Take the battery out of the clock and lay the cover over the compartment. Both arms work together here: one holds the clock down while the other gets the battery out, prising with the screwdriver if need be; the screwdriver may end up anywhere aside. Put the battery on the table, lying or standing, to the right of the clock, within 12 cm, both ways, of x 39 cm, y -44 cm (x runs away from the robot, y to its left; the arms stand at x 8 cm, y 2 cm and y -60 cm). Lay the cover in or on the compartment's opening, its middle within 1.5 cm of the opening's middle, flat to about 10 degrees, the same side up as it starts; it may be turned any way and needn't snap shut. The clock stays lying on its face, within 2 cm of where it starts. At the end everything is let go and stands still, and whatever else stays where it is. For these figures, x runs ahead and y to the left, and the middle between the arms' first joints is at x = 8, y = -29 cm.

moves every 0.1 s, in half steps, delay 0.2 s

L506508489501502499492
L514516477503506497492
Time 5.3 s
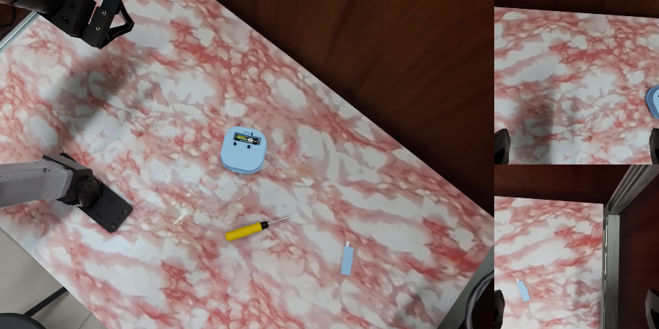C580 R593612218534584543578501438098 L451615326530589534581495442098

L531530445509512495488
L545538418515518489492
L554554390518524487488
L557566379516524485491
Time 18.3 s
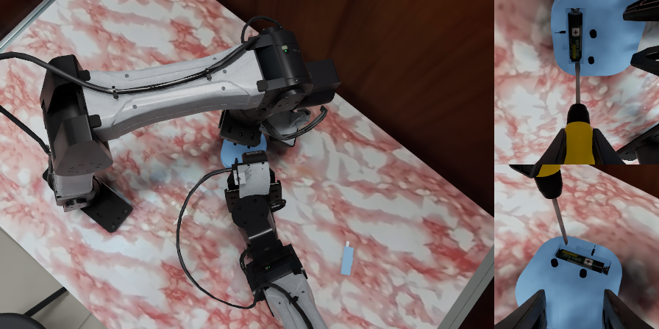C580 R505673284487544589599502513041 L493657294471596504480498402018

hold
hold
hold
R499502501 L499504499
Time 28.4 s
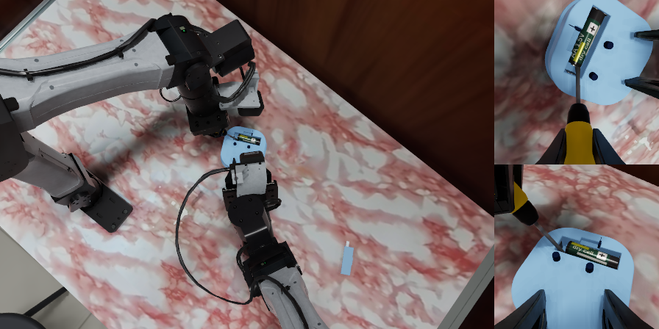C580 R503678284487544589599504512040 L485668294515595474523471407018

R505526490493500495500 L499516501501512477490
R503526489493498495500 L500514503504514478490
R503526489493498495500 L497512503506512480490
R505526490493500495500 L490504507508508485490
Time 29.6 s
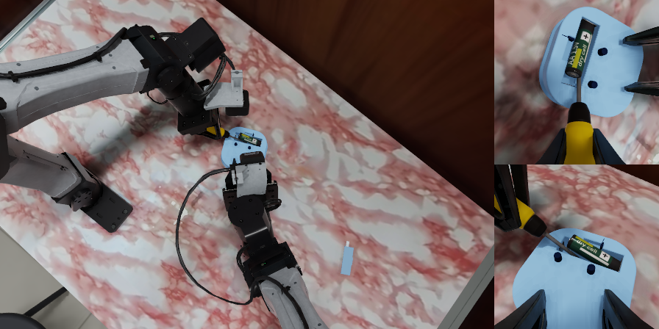C580 R503678284487544589599504512040 L485673294538587467508462408018

R505526490493500495500 L495494507508500503490
R505526490493500495500 L498494507507498502490
R502526490493498495500 L503496506
R502526490493498495500 L503496506
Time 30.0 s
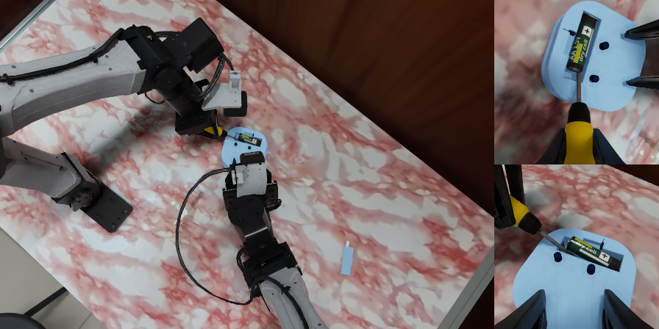C580 R503678284487544589599504512040 L484673294536588469507464407018

R503526492493498495500 L503496506
R505526490493500495500 L503496506
R505526490493500495500 L503496506
R505526490493500495500 L504496504
R505526490493500495500 L503496503
R503526492493500495500 L503496503
R503526492493498495500 L503496503
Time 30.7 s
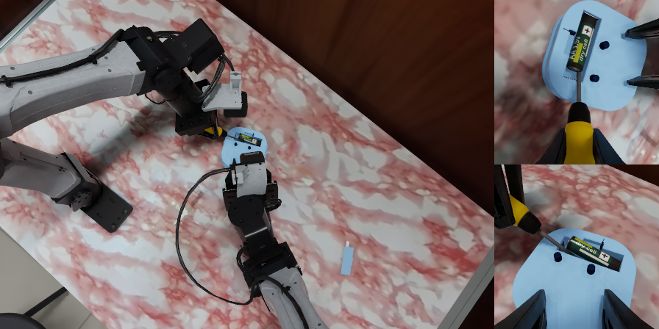C580 R503678284487544589599504512040 L484672294536589471507466406018

R502526490493498495500
R502526490493498495500
R505526490493500495500
R505524490493500495500
R505526490493500495500 L501498501500502497490
R505526490493500495500 L503500503500504494490
R505526490493500495500 L501500504500508492490
R503526492493498495500 L501500504502512487490
R503526492493498495500 L501504507504516480490
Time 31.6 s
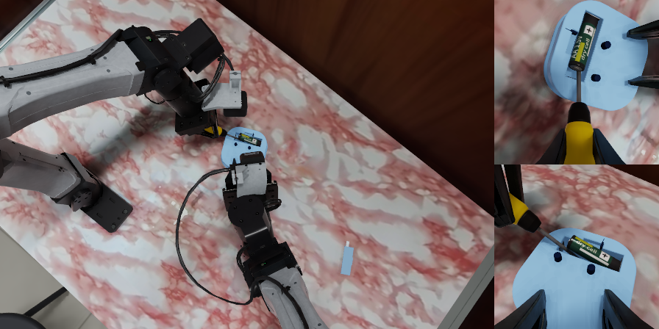C580 R503678284487544589599504512040 L484672295536589471508466406018

R503526492493500495500 L501506504504518475490
R505526490493500495500 L497508497501520466490
R505526490493500495500 L497508497503520462490
R503524492493500495500 L497510494502518458490
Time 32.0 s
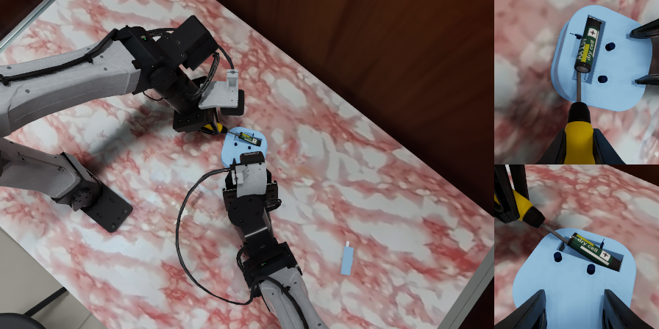C580 R503678284487544589599504512040 L484673297540587472501469405018

R503522492493500495500 L500510494503516456490
R502514496497500497500 L500508492502512463490
R500506500499500499500 L500504489498512472490
R497494506503500500500 L499500487497508481490
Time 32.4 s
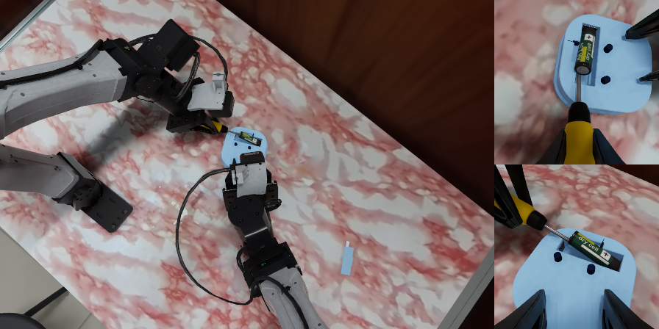C580 R503678284487544589599504512040 L484676298557577472488474404018

R495480510507500502500 L500498489496508487490
R494468514508500503500 L500498489495506491490
R494454517511500503500 L500498489495506491490
R496444520511492503500 L500498489495506491490
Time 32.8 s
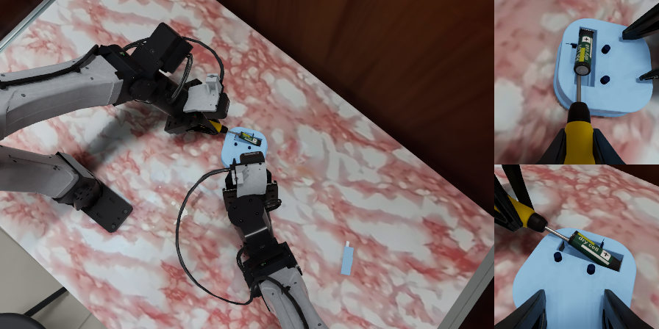C580 R503678284487544589599504512040 L484677298562574472484476404018

R498434521510484505500 L500498489495504491490
R500432527507464505495 L502496490496504493490
R506428536507450505495 L502496493496502496490
R507426543508432503495 L503496497
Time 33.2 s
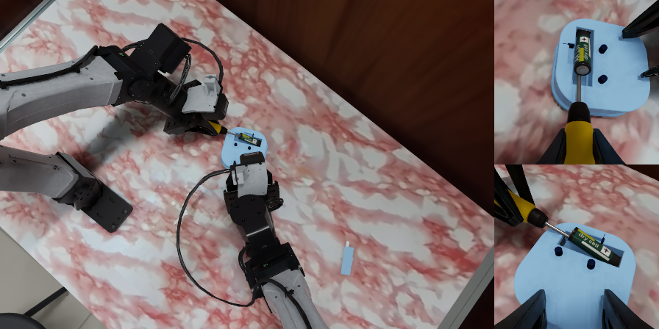C580 R504678283484548586598503517039 L484677297563572470483476405018

R502424547510420505500
R499422547511410503500
R494420546517406504500
R488416552524404502500
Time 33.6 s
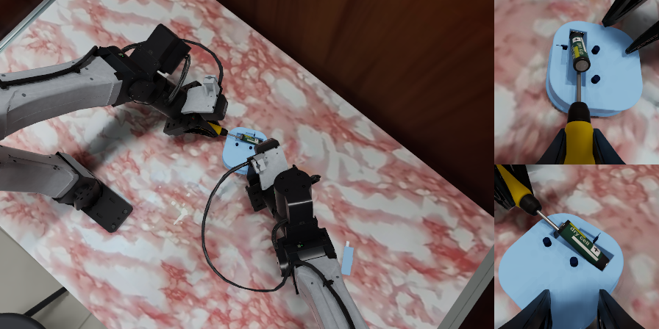C580 R510678285461559571590508543034 L484676296564570469481475405018

R491414555530404503500
R485416560538412503500
R482422566545422505500
R472432564545438505500
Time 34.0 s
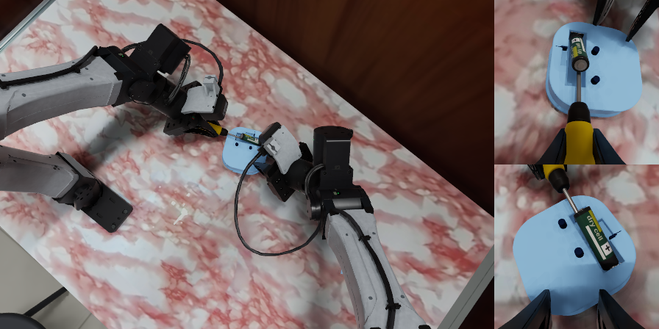C580 R510679287435566539564520574034 L484676296564570469481475405018

R468444562544452503500
R474448557541468503500
R478450553535478503500
R481450547531486504500
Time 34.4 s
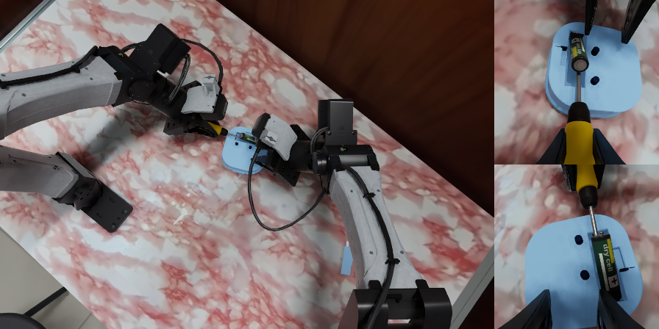C580 R507678290425563521540517590034 L484676296564570469481475405018

R482448546528490504500
R488446543527494505500
R488446543525494504500
R488448543525496504500
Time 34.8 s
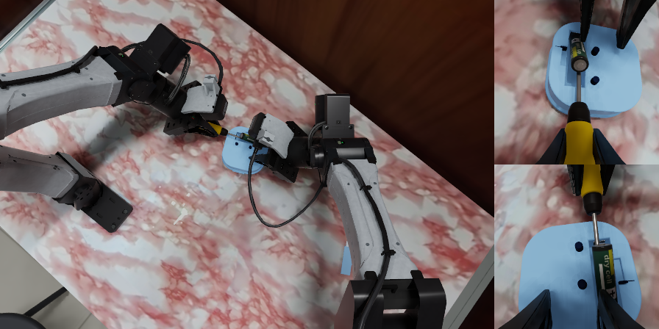C580 R505678291424563518535514593034 L484676296564570469481475405018

R488448543525496504500
R490454536521496505500
R495466524514498503500
R497480514508498503500
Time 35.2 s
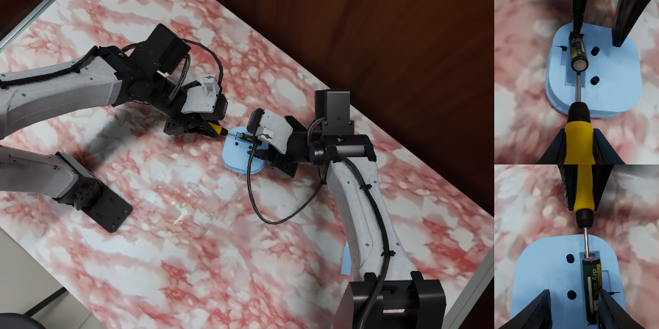C580 R504675294424561521533509594034 L484676296564570469481475405018

R500490506
R500494503
hold
hold
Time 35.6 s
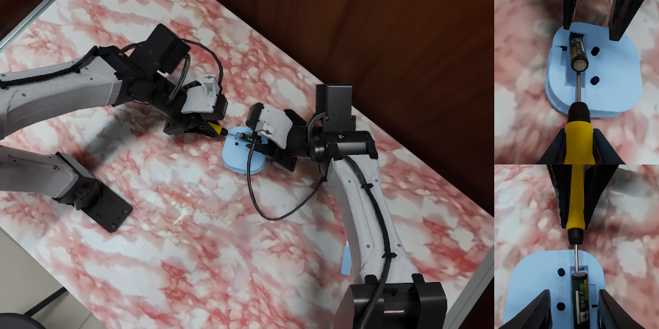C580 R504672297422559523532505595034 L484676296564570469481475405018

hold
R500502503
R498504504
R493512507501498499500
R488520508499496499500
R483532508
R481540503496496498500
